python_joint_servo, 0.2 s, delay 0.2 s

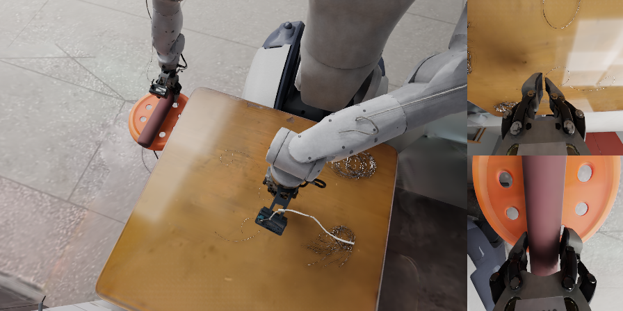R joints -69 -37 -44 -43 28 -15 -31, 129 -543 -219, 43 0 -90, -1 -100 0, 60. L joints 36 -95 -18 -49 26 40 -72, 458 -16 50, 6 -1 -100, -12 -99 0, 3. Camera 698 -52 816, -37 -13 -92, -34 94 0
right.servo_j([-1.206, -0.640, -0.765, -0.742, 0.486, -0.261, -0.549])
right.gripper.move(0.060)
left.servo_j([0.620, -1.653, -0.310, -0.847, 0.459, 0.702, -1.255])
left.gripper.move(0.003)

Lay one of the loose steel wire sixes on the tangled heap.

right.gripper.move(0.019)
left.servo_j([0.612, -1.648, -0.309, -0.861, 0.461, 0.707, -1.260])
left.gripper.move(0.000)
